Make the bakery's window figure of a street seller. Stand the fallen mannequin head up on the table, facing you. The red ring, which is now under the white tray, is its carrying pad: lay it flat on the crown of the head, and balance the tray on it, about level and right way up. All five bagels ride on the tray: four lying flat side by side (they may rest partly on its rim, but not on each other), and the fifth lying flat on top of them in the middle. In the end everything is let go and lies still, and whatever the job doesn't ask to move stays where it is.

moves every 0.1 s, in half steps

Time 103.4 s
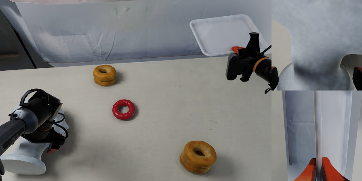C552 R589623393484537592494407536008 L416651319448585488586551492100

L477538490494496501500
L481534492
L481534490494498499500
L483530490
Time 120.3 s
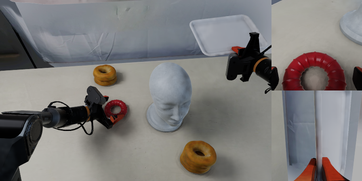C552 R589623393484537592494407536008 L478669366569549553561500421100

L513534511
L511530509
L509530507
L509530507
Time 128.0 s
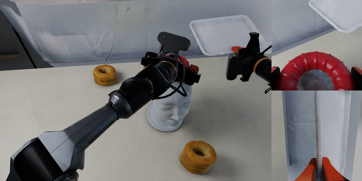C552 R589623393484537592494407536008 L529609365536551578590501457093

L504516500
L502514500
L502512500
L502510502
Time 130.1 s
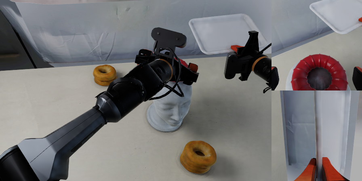C552 R586620393485536592495407536008 L523601360537550578591499458100

R473478484499512506492 L438484515492492503500
R472480479497514506492 L427488526492492505500
R474480478495516506492 L423484529492494505500
R466474471495516508492 L419486535490496505500
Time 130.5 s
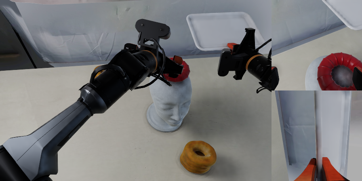C552 R581616390491536593501407536008 L513599364532555577592500461100

R463472465495518508492 L416492537489500507500
R465474463495518506492 L423500535489504509500
R465474461496518504492 L428516538487510511500
R466476459496518504492 L434532540487514513500
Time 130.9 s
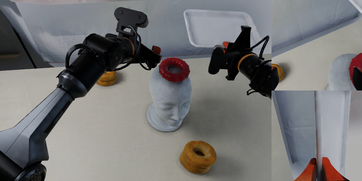C552 R573610384497536593507407536008 L500599371531561573591502459100

R467478459496516504492 L442546541485516515500
R466478459494514501492 L448560542485518513500
R464480459494514499492 L452566542485520511500
R462480458496512498492 L454566542485522509500
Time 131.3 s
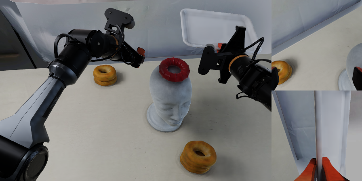C552 R566606377503539592512408538008 L491607377534568564586504450100

R461476460496512500492 L456566542488524505500
R461472460498510500492 L456568542488524501500
R461472460498508498492 L456568542490524499500
R460476458498508498492 L456566540492524495500
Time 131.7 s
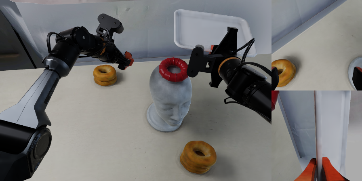C552 R558602371507540591513409539008 L485617384540572556580502440100

R460478456496506498492 L456566540495526492500
R460480456496506500492 L456564540497526488500
R458484456494504497492 L452560540499524484500
R456488456494502495492 L450558538504524482500
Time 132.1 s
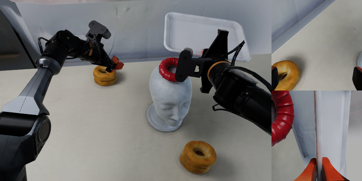C552 R549599362508543590514410542008 L476629392553570548571495429100

R456492458495500493492 L451554536506524480500
R456494458497498494492 L449554534512522481500
R456496458497498494492 L447554533514520479500
R457496460497498492492 L449550532516518479500
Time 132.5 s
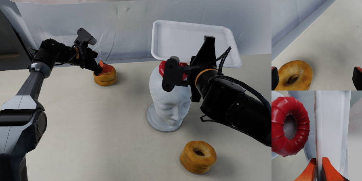C552 R540599355506546589510412545008 L467639399564561547562494422100

R459496462497496492492 L449552528518514479500
R465498467497496492492 L454550520518512483500
R470502471499496492492 L460544517517510485500
R476502478499498490492 L471540511515508487500
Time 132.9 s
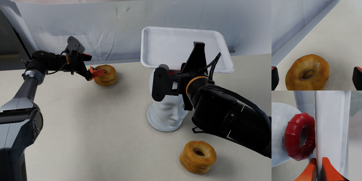C552 R533599348503548588507412548008 L459647403571551549558497419100

R487502489501500492492 L483524507509506491500
R491502493501500492492 L486520503507504493500
R489504493501500492492 L488518501507504495500
R489504493501500492492 L488520501507504495500
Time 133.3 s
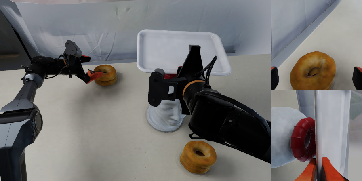C552 R531598345502548587505413548008 L457651404573546550557500418100

R489504493501500492492 L488522499505502494500
R490504495501500492492 L488524497503502494500
R492504497501500492492 L488524497
R492504497501500492492 L488526499501502494500
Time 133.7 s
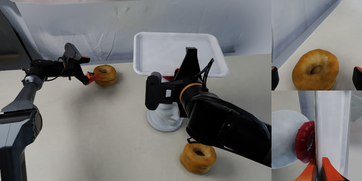C552 R529598344501549587504413549008 L456652405574544551556503417100

R492506497501500492492 L488526497
R494506499501502492492 L490518497
R498506504503502492492 L494510495
R499504506503502492492 L496504496
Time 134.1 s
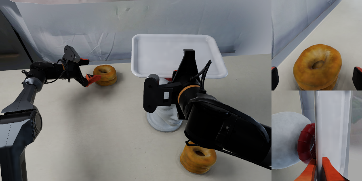C552 R528599343501549587503413549008 L454656405574544551556502417100

R501504506503502492492 L496502496
R501504506503502492492 L496502496
R501504506503502492492 L496502496
R501502506503502494492 L498502496
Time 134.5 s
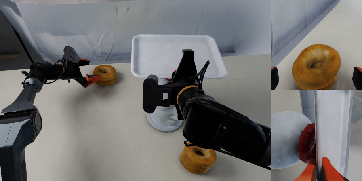C552 R528599343502549587501413549008 L455656404575543550556501417100

R502500504
hold
hold
hold
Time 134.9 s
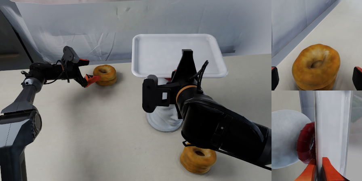C552 R528599343503548587500412548008 L454656404575543550555501417100

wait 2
R504512502502502502492
R508524503502502504492
R506522503
R500522500
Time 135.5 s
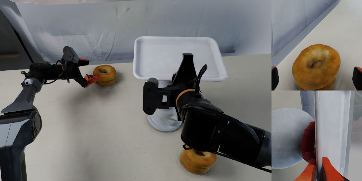C552 R529602343505548588502412548008 L454656404575543551555501417100

R500518500501496506492
R500520500503496506492
R502518500503498506492
R504510500
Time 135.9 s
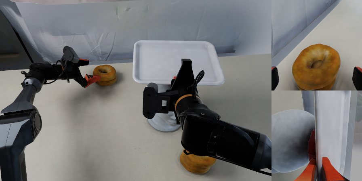C552 R528606343503548588502412548008 L454656404575543550555501417100

R502508500
R502510500
R502512500
R502508500
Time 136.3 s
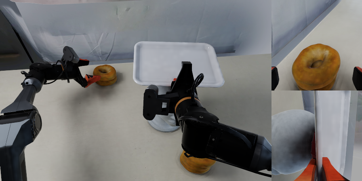C552 R528608343503547588504412547008 L454656404575543550555501417100

hold
hold
hold
hold
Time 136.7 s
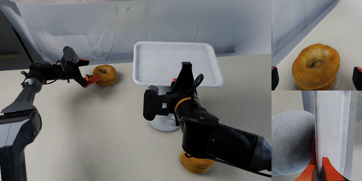C552 R528608344502546589504411546008 L454656404575543550555501417100

hold
hold
hold
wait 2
R500500498498500500520
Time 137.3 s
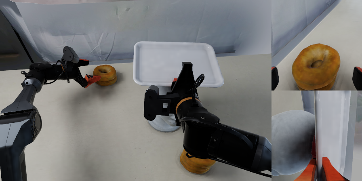C552 R529608344502546589504411546011 L454656404575543550555501417100

R500500498498500500520
R500500498500500500514
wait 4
R497496488
R496490476498498500500
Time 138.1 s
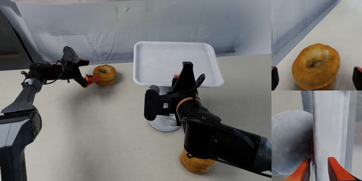C552 R528608343501546589504411546027 L454656404575543550555501417100

R500482460
R507476448
R529480446490502501540
R549488450482504504540
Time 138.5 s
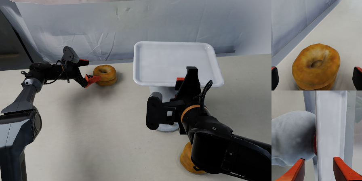C552 R530604335499549587505413549051 L454656404575543550555501417100

R567504452471502509540
R573514452465500513538
R557518465473500510525
R554528461471498511509
